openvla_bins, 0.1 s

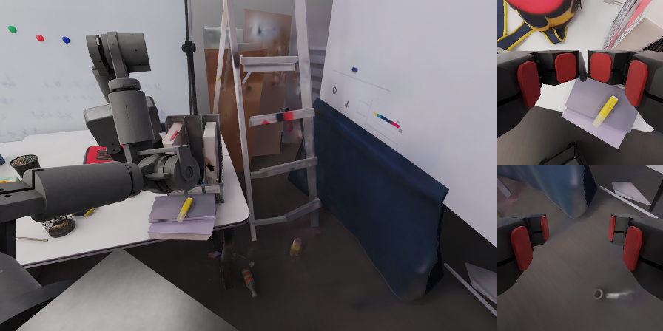R 680 615 773, 40 16 90, 85 30 -43, 106. L -386 -9 867, -16 50 85, 90 -28 34, 2. Base. Head 31 35. Camera 731, 0 -82 -57

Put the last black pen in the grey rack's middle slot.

128 128 128 128 128 128 255 151 129 131 127 138 138 0 128 128 128 128 128
